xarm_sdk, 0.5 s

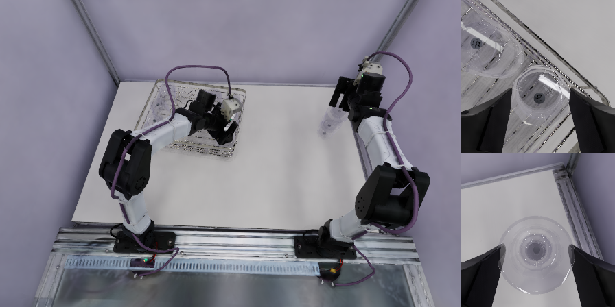R 463 -388 233, 86 -22 -46, -26 -97 -1, 82. L 398 41 108, 39 -62 -68, -84 -54 1, 68. Camera -150 14 889, 50 1 -87, 3 -100 1
right.set_servo_cartesian([462.8, -387.9, 233.2, -178.3, -62.8, -16.3])
right.set_gripper_position(781)
left.set_servo_cartesian([397.7, 41.1, 107.8, 179.3, -47.0, -57.1])
left.set_gripper_position(648)

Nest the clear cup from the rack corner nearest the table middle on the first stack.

right.set_servo_cartesian([473.4, -390.0, 178.4, -180.1, -56.0, -14.8])
right.set_gripper_position(668)
left.set_servo_cartesian([396.6, 42.5, 143.1, 178.5, -46.6, -56.5])
left.set_gripper_position(471)
